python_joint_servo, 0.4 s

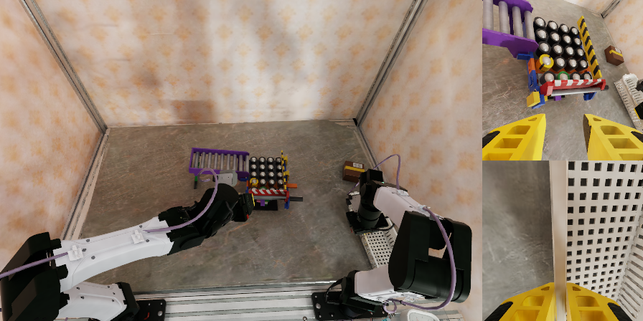R joints -17 82 42 -47 13 -20, 205 -406 49, 0 -24 -97, 5 -97 24, 7. L joints -56 78 51 -6 -18 -46, 250 -15 198, 67 -52 -52, -27 -83 48, 32. Camera -119 16 833, 62 -4 -78, -5 -100 2
right.servo_j([-0.296, 1.428, 0.740, -0.814, 0.231, -0.348])
right.gripper.move(0.007)
left.servo_j([-0.969, 1.364, 0.881, -0.104, -0.309, -0.803])
left.gripper.move(0.032)

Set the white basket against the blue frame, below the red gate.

right.servo_j([-0.295, 1.355, 0.854, -0.982, 0.226, -0.353])
right.gripper.move(0.000)
